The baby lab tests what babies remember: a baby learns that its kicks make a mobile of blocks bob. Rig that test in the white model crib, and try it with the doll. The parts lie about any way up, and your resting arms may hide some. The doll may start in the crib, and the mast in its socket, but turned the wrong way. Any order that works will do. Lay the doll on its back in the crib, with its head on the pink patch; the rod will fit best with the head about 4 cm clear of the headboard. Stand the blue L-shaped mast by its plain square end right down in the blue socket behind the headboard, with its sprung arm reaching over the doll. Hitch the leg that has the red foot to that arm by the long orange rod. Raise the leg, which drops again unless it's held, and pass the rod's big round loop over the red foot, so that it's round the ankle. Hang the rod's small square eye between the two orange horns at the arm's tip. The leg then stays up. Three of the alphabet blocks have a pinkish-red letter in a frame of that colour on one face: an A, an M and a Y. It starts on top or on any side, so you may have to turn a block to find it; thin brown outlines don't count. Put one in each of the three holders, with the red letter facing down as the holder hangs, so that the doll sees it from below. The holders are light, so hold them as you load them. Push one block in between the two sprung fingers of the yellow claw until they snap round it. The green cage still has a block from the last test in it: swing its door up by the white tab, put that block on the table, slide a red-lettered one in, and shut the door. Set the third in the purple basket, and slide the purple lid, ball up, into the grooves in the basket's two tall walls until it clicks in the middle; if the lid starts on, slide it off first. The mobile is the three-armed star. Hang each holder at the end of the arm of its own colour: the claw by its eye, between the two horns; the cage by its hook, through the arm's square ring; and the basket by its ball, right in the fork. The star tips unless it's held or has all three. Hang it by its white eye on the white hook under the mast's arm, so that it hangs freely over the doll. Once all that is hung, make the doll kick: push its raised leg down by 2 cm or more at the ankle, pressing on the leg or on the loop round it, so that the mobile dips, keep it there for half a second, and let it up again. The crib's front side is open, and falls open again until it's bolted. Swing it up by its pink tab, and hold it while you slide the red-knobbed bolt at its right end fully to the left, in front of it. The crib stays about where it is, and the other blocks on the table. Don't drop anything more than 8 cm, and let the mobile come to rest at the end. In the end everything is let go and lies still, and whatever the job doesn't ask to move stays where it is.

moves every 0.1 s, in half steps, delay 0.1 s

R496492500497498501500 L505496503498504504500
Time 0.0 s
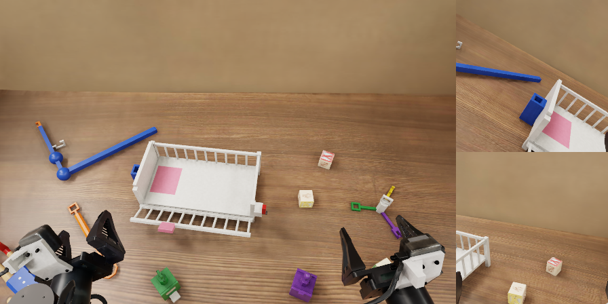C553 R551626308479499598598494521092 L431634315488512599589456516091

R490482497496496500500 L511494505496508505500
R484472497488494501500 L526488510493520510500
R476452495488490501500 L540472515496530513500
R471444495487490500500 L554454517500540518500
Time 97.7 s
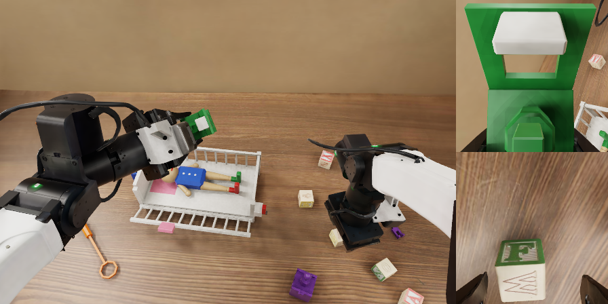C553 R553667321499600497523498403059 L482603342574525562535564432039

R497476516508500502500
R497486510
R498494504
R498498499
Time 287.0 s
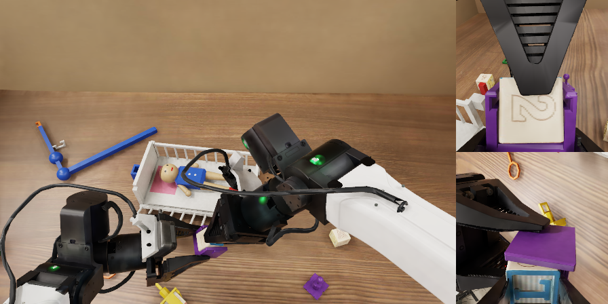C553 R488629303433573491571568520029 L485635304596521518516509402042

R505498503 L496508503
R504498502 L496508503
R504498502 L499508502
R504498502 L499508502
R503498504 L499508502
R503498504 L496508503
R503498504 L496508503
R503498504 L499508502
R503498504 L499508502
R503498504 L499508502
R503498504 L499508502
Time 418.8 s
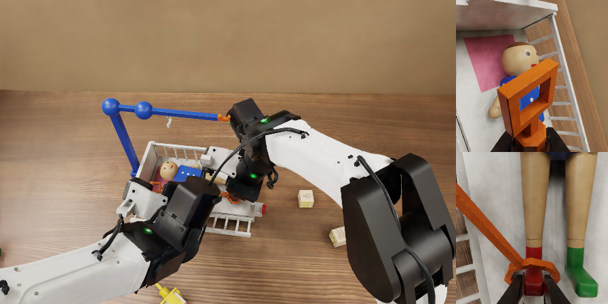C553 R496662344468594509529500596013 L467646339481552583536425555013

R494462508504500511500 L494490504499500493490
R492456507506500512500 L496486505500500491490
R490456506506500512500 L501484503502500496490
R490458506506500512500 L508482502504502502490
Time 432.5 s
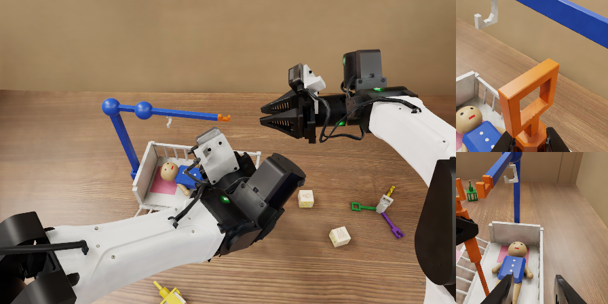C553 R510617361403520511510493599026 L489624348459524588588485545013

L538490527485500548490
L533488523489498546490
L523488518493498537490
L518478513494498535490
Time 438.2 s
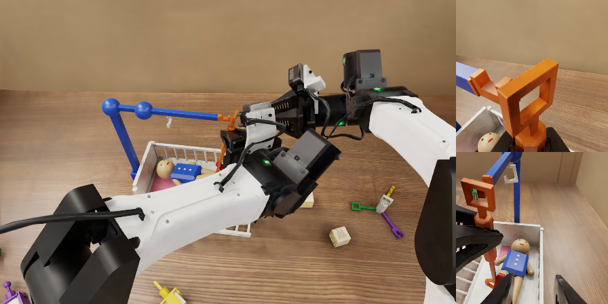C553 R510617361403520511510493599026 L494620353451520585587523544013

L507490495
L507490495
L504490495
L504490495
L504490495
L504492497
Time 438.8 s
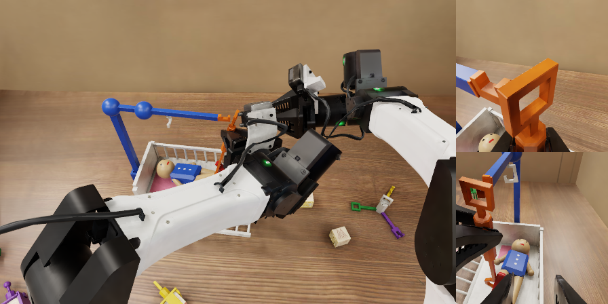C553 R510617361403520511510493599026 L495619353451519585586524544013

L501494498
L500494500
L500496500
hold
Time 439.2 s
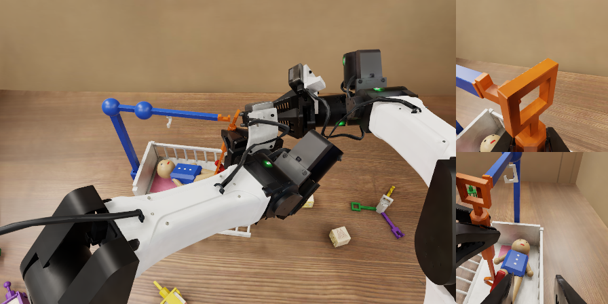C553 R510617361403520511510493599026 L495618353451518585586524545013

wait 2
L495500502501498498490
L489498504500498496490
L489498504
L487498505499498493490
L485502504498498490490
L484504506497500488490
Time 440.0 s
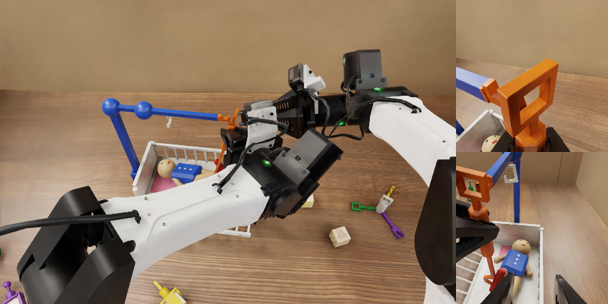C553 R510617361403520511510493599026 L494617352451518585587523545013

L483506507498500486490
L480510508496500485490
L480514510495500482490
L484516510496500485490
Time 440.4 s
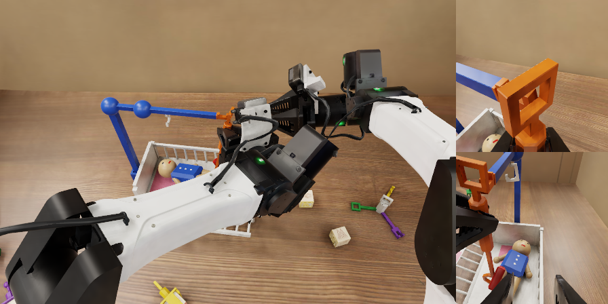C553 R510617361403520511510493599026 L492616353452521585588518544013

L489516508496500489490
L492518507497500492490
L492518507496500494490
L492518507496500494490
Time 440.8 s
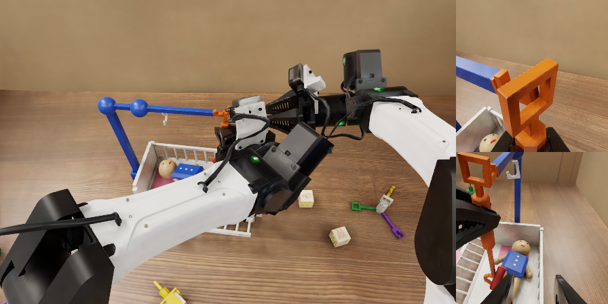C553 R510617361403520511510493599026 L492616353453522586588516544013

L493518505495500496490
L493516505
L493514505
L494510504
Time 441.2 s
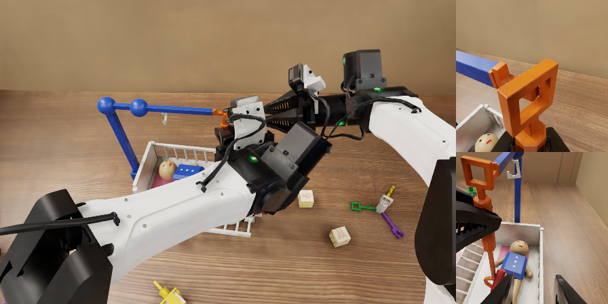C553 R510617361403520511510493599026 L491617353454524586589514544013

L496508503
L495506502
L495506502
L496506503
L497504501
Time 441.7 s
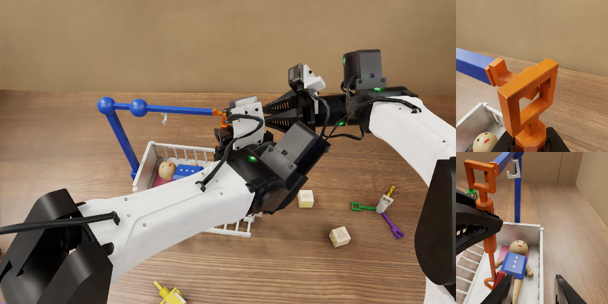C553 R510617361403520511510493599026 L491618353454525585589514544013

L497504501
L497502501
L497504501
L497502501
L497502501
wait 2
L497506501
L496512500
L496516500498498499490
L499518502497498496490
L501520503497498492490
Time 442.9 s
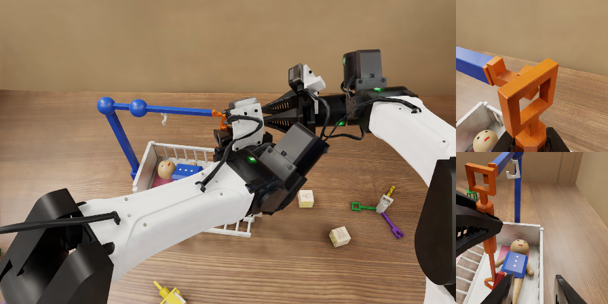C553 R510617361403520511510493599026 L491619353454525585589514544013

L503524504497498488490
L503522504500498487490
L502516505501496489490
L502514505502496492490
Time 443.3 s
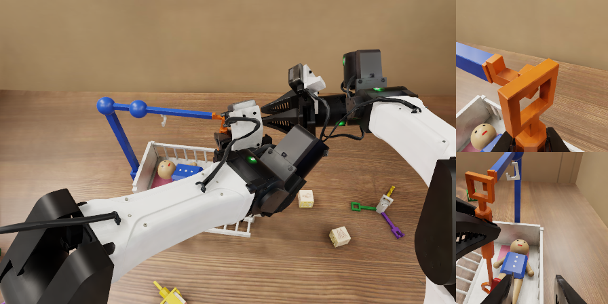C553 R510617361403520511510493599026 L491621353455528585590512543013

L501512507502496492490
L501510507503496495490
L501508507503498495490
L501508507503498495490
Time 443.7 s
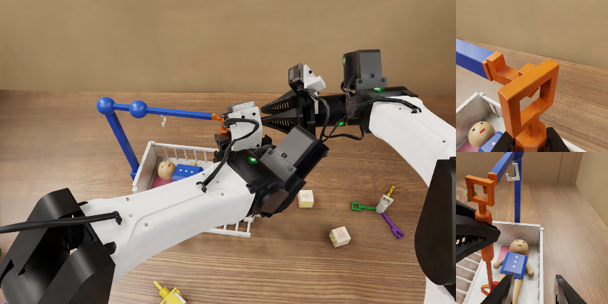C553 R510617361403520511510493599026 L491621353456529585590511543013

L499510506
L499510506
L497510505
L507508503502498501490
L516506503502500505490
L521502503504498511490
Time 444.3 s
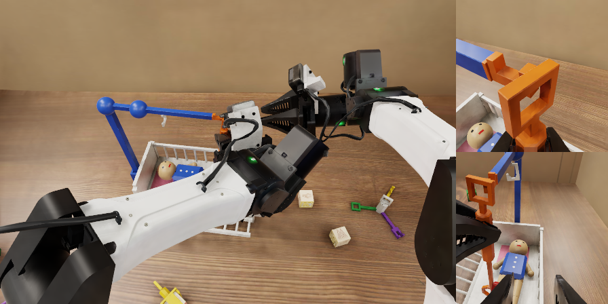C553 R510617361403520511510493599026 L491621353456528585590511543013

L524496501505498518490
L531488500506500519490
L537478498508502520490
L535470497507504517490
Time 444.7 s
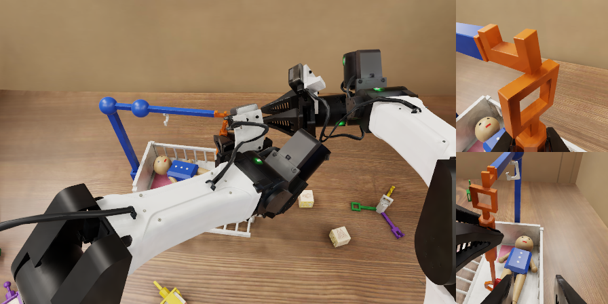C553 R510617361403520511510493599026 L491622354450523584586519546013

L530466499506504514490
L529468496504504511490
L529472494505504509490
L529472494506504505490
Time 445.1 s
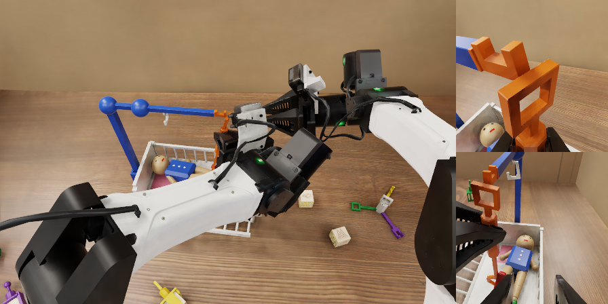C553 R510617361403520511510493599026 L491621354449521584586522546013

L529476494506504505490
L529476494506504505490
L528476493505504504490
L525480494505504503490
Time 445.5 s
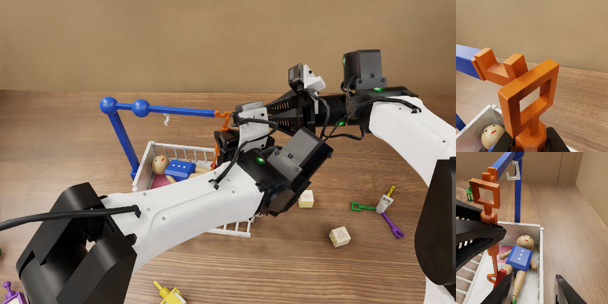C553 R510617361403520511510493599026 L492620354449519584585524546013

L520486496
L514494498
L507498499
hold
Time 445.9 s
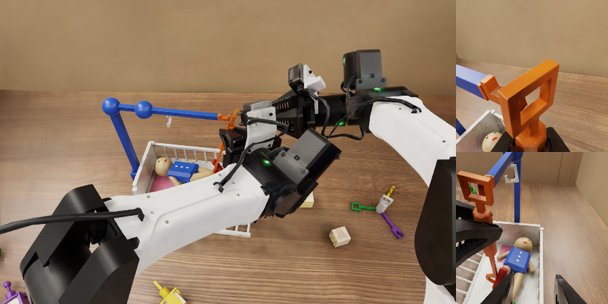C553 R510617361403520511510493599026 L494618353450517585586524545013

hold
hold
hold
hold
hold
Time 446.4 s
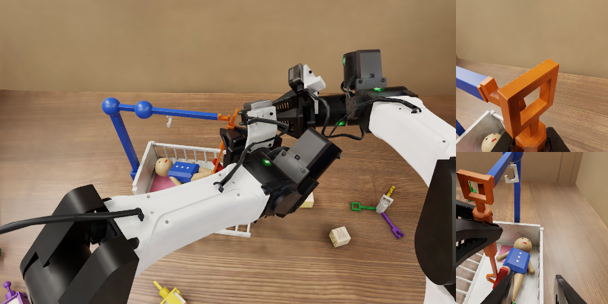C553 R510617361403520511510493599026 L494618353450517585586524545013

hold
L497502501497500496490
L496502503496500494490
L491504505496500489490
L487510505495502487490
L482510505495502487490
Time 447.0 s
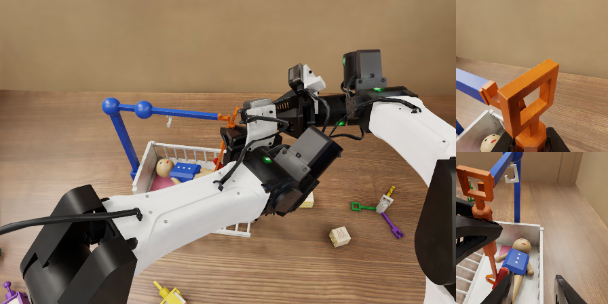C553 R510617361403520511510493599026 L494618353451519585587522545013

L479510503494502486490
L472510502494500484490
L468508502494500481490
L469506500494500486490
